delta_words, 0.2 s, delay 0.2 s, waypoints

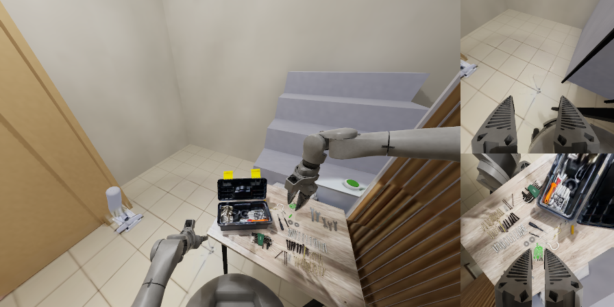R 302 550 399, 0 100 -1, -48 1 88, 33. L -201 846 392, 1 87 50, 100 -1 -1, 119. Base. Camera 653, 0 54 84, 100 0 0

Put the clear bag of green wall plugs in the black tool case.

R left 84 up 7 near 4 ccw 19 close 7 L down 1 B500500500
